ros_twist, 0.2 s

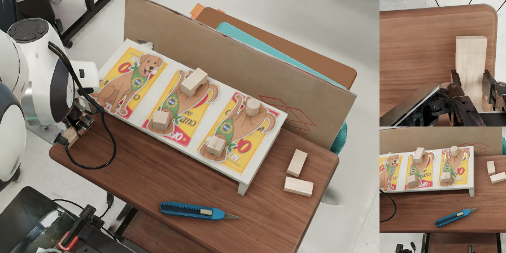R 480 284 39, 3 0 -100, 1 100 0, 29. Camera 173 -236 962, 43 28 -86, 55 -83 0

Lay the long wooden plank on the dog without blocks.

twist: {linear: {x: 0.024, y: -0.007, z: 0.216}, angular: {x: -0.01, y: -0.02, z: 0.27}}
gripper: {position: 0.000}
